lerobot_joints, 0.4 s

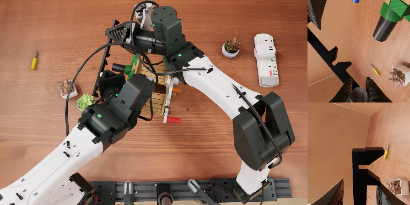R joints 33 111 83 10 -35 63, 420 130 255, 36 90 -25, 18 -32 -93, 33. L joints -43 71 55 -36 -51 55, 309 145 230, 80 31 -51, -53 -2 -85, 13. Camera 27 19 880, 30 0 -95, -3 -100 -1
{"right_j1.pos": 33.3, "right_j2.pos": 110.5, "right_j3.pos": 82.8, "right_j4.pos": 10.3, "right_j5.pos": -34.8, "right_j6.pos": 63.3, "right_grip.pos": 36, "left_j1.pos": -42.7, "left_j2.pos": 71.4, "left_j3.pos": 55.4, "left_j4.pos": -35.9, "left_j5.pos": -50.7, "left_j6.pos": 55.3, "left_grip.pos": 14}

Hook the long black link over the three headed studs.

{"right_j1.pos": 33.3, "right_j2.pos": 110.5, "right_j3.pos": 82.8, "right_j4.pos": 10.3, "right_j5.pos": -34.7, "right_j6.pos": 63.4, "right_grip.pos": 0, "left_j1.pos": -42.7, "left_j2.pos": 71.4, "left_j3.pos": 55.4, "left_j4.pos": -35.9, "left_j5.pos": -50.7, "left_j6.pos": 55.2, "left_grip.pos": 0}
